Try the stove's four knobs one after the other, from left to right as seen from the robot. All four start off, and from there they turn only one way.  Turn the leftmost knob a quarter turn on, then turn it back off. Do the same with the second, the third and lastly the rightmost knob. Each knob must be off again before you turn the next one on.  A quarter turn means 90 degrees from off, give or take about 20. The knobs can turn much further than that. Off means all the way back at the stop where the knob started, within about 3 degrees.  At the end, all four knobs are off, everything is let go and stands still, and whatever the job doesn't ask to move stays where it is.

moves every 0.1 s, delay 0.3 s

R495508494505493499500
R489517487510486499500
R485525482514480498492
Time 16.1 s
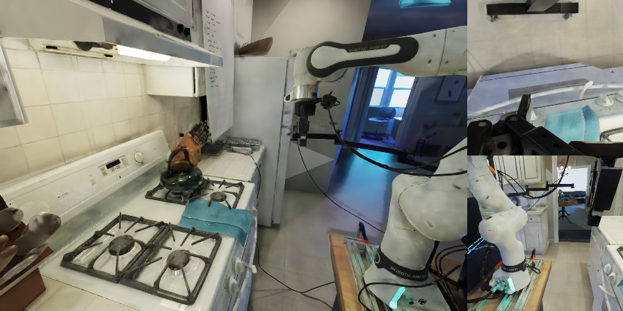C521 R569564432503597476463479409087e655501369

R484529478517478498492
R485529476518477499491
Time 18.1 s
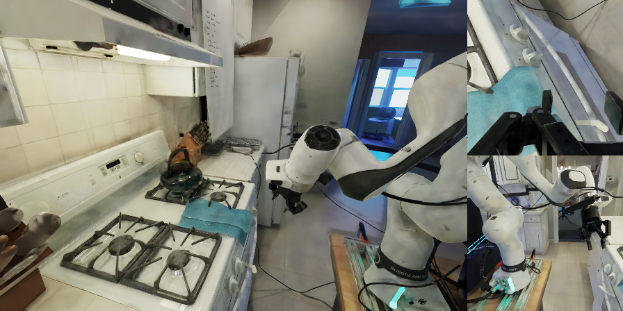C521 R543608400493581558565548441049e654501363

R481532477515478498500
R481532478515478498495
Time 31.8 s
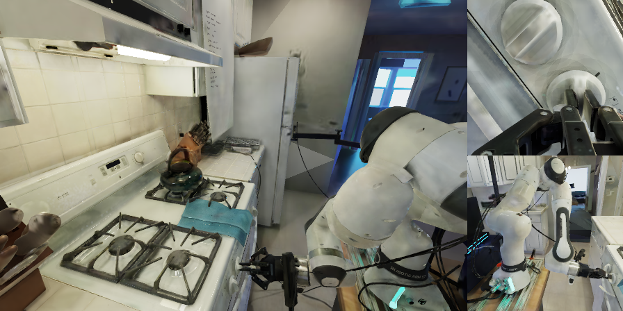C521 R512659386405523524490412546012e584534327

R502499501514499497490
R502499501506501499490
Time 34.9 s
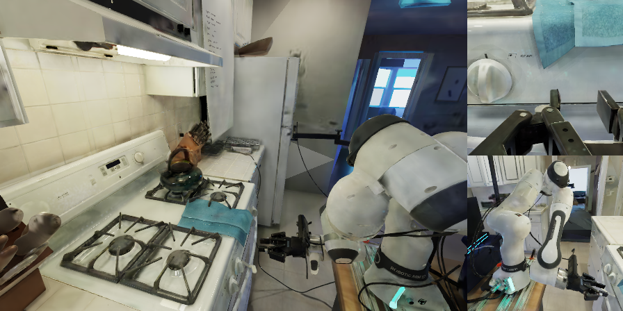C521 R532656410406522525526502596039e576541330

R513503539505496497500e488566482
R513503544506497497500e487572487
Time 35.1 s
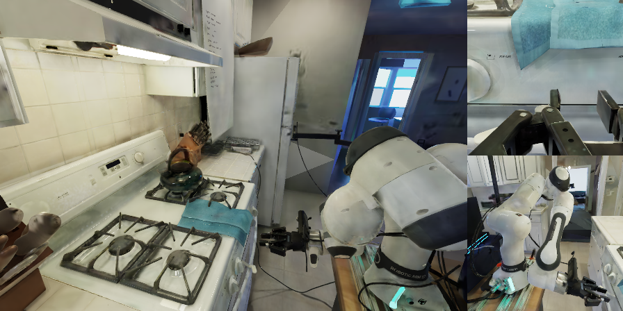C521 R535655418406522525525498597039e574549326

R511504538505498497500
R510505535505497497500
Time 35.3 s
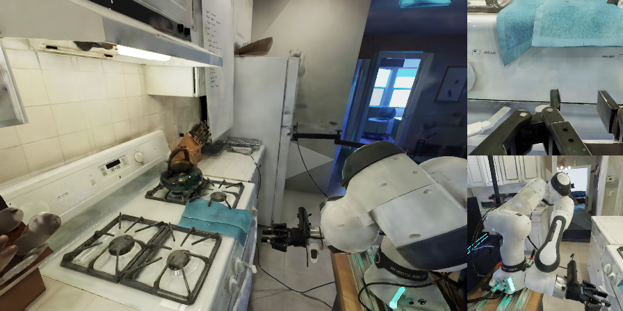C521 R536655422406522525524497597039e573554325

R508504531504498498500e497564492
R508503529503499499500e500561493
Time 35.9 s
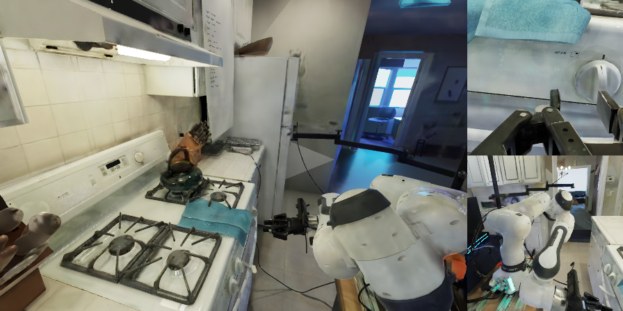C521 R540656437406525523521490597039e570579322

R505500513
R506501512502500500500
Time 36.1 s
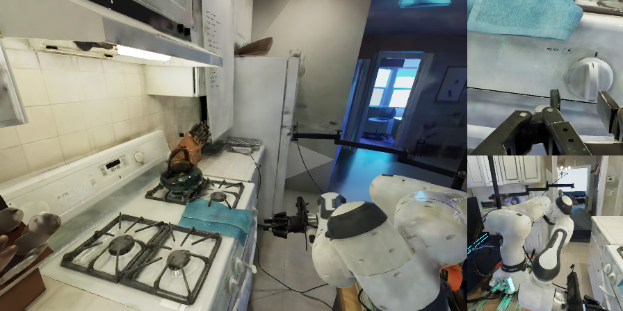C521 R540656438406525523521489597039e570583322

R506501512
R506500511
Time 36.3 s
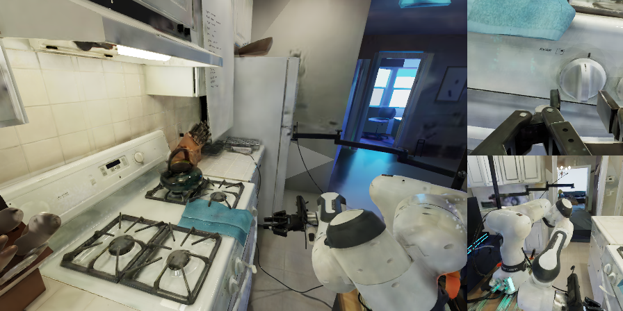C521 R540656440406525523521488597039e571587321

R505499508
R505498507e498509505
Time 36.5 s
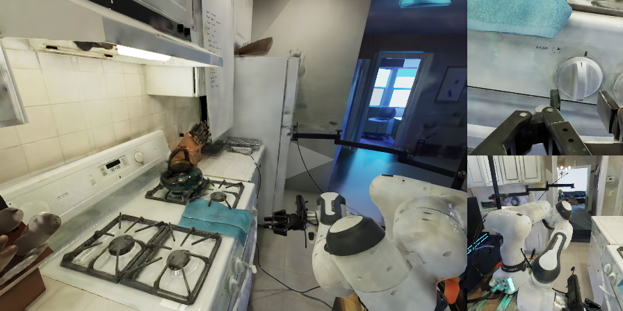C521 R541656441406526522520487597039e571590321

R504498506e498506504
R504498505
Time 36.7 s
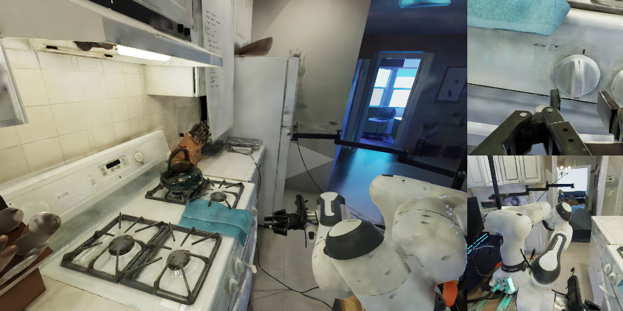C521 R541657442406526522519487597039e571591321

R504499504
R504500503
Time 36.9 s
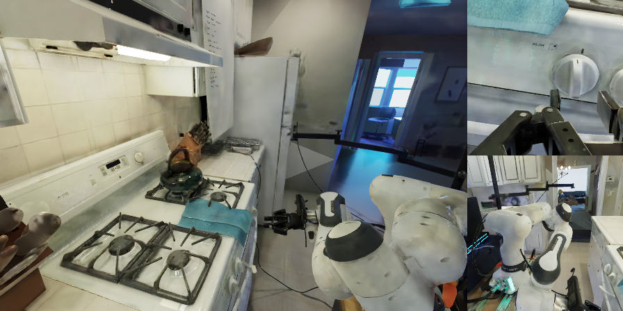C521 R541656442406526522519487597039e571592321

R504501502
R503502502
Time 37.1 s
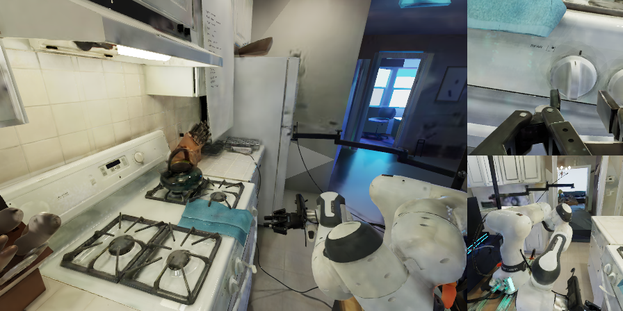C521 R541656443406525523520487597039e571592321

R502501501
hold
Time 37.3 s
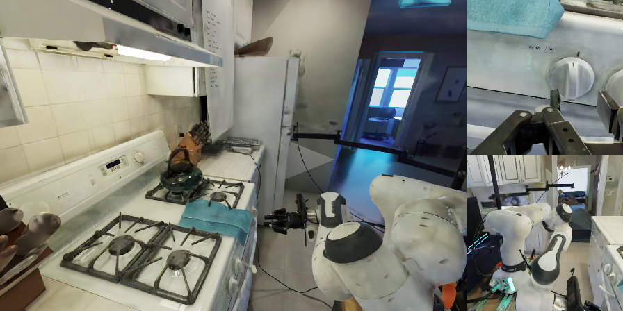C521 R541656443406525523520487597039e571592321

hold
hold
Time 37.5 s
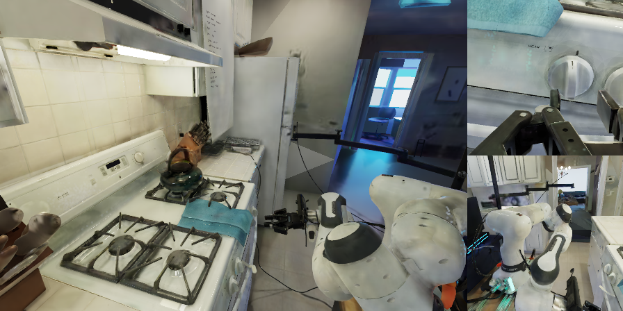C521 R542656443406525523521487597039e571593322

hold
hold
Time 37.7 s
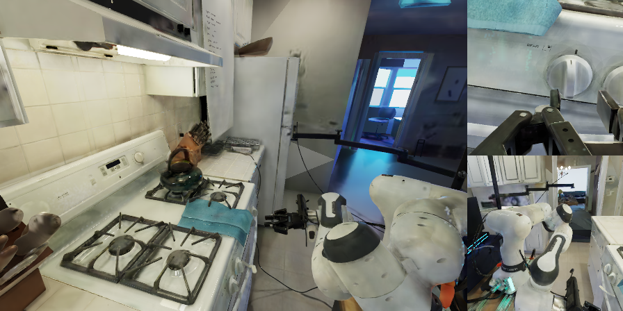C521 R542656443406524523521487597039e571593322

R486503504
R472506508
R472506509
R471507512
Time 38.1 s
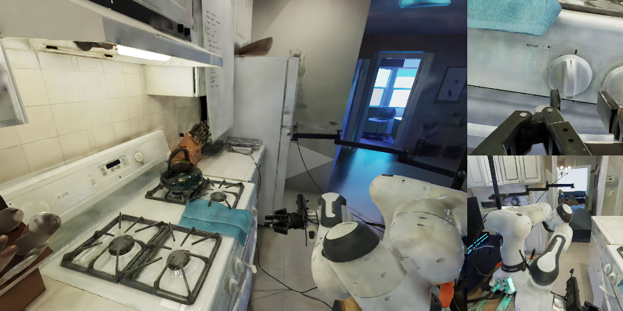C521 R542656443406524523521487597039e571593322

R473509512502502498500
R478509512502502497500
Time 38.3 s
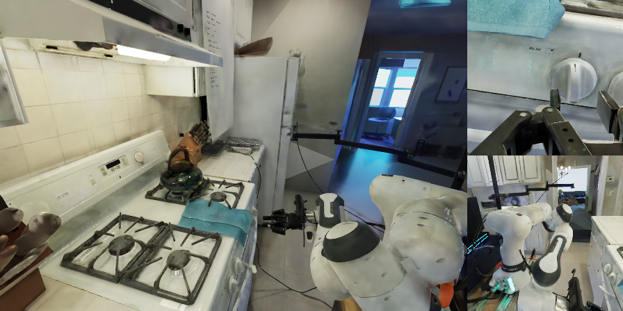C521 R537657443405522522520488597039e571593322

R483508510502501497500
R489506508502501496500
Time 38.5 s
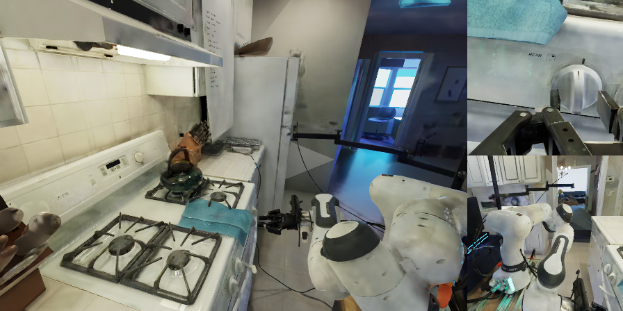C521 R533657444405522523520488597039e571593323

R493505508502501496500
R497504506502501496500
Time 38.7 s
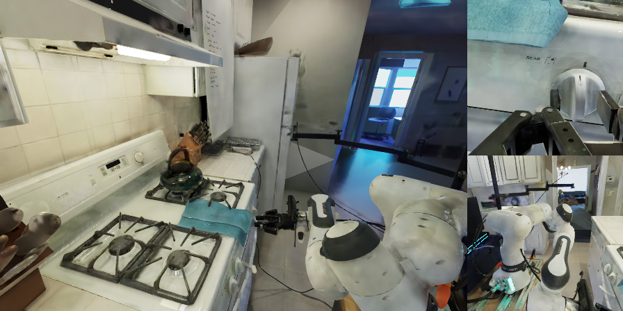C521 R530658445405521523521489597039e570593323

R499504505502501496500
R501503504505500495460
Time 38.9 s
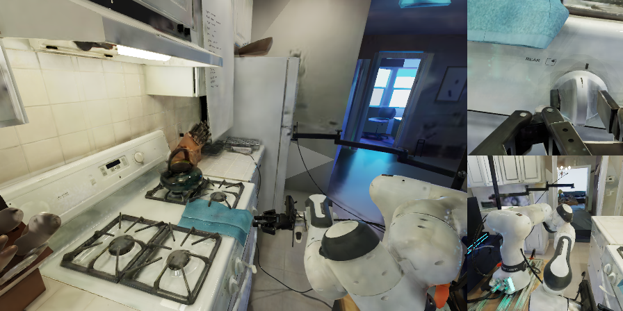C521 R529658446405521523521488597039e570593323

R502503504509500495460
R502503504531494489463
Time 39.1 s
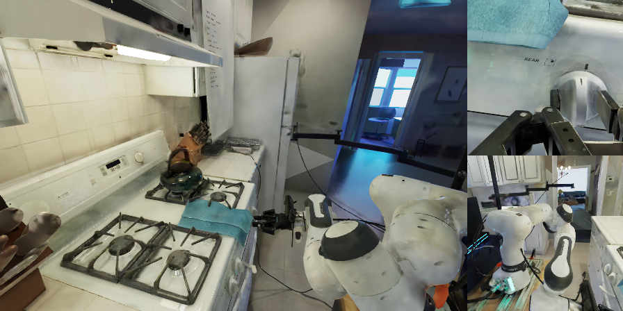C521 R529658446405522523520488597038e570593323

R501502503551489484473
R499502501565485481483e524529481
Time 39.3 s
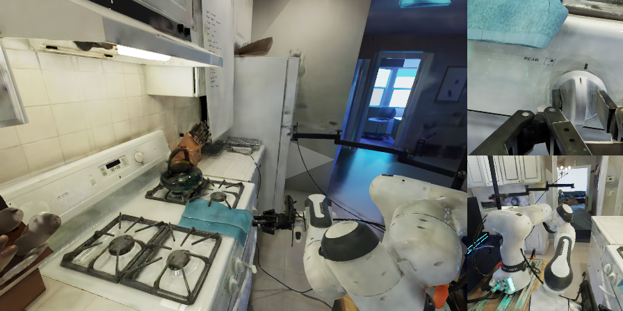C521 R529658446405522523520486597026e570594323

R499502501572483479488e526531481
R499502501575482478488
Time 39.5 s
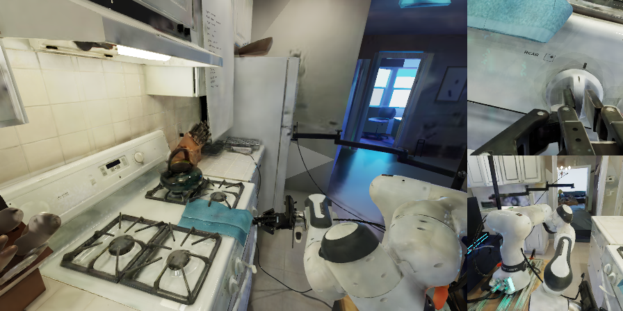C521 R530659447405522523515466593012e572596322

R499501501577482478488
R499501501570484480490e519519489
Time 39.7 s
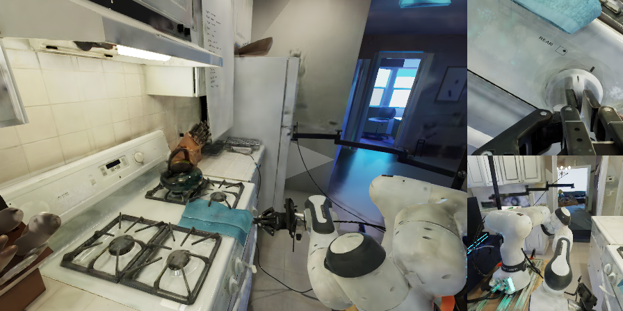C521 R530659447405523523503435576012e575600320

R499501501563485482490e512511493
R499500501544490488490
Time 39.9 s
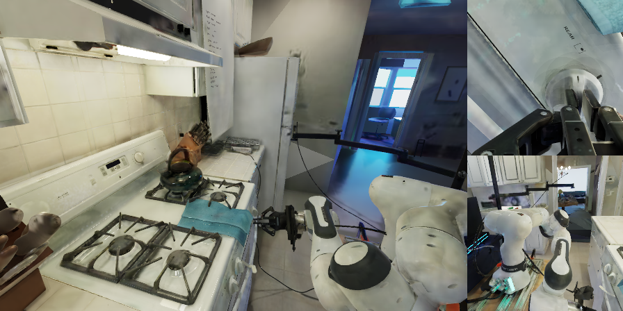C521 R530659447406523523490412547012e578604318

R499500501528494492490
R499500501515498495490e489483504
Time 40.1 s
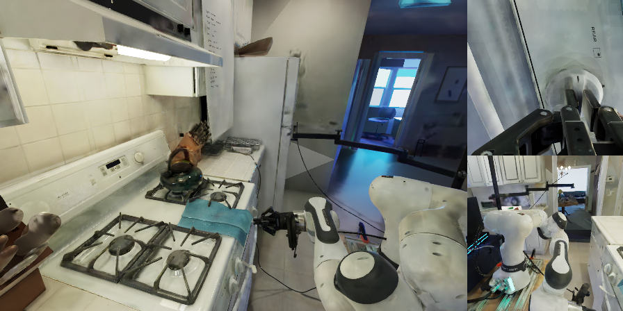C521 R530659447406524523479403514012e579606317

R499500501507500497490e483475508
R499500501501501499490
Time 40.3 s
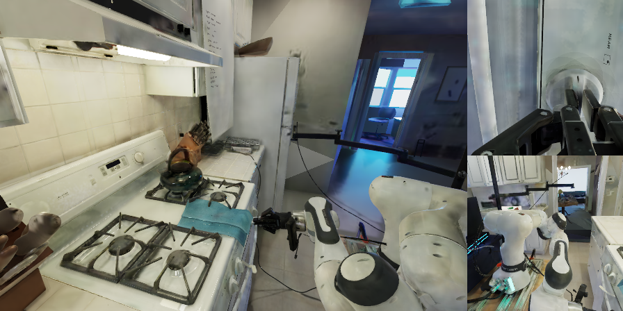C521 R530659447406524523475403498012e580606317

R499500501497502500490
R499500501479507504490e468452520
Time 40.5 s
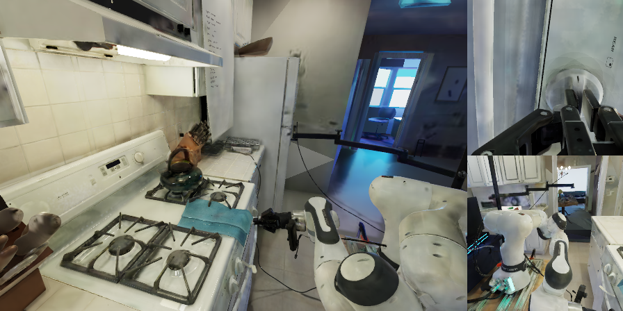C521 R530659447406524523474404493012e579606318

R499500501462511508490e465443525
R499500501444516512490
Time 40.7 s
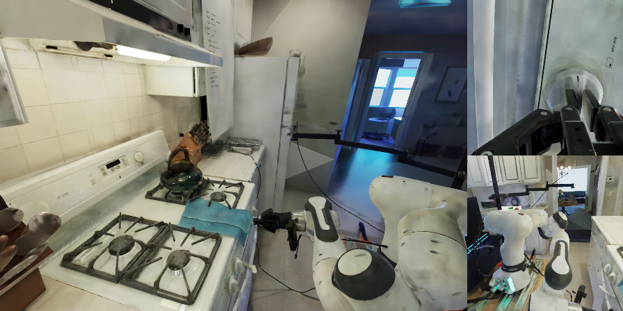C521 R530659447406523523475403495012e577604319

R499500501434518515490
R499500501429520517490e471438533
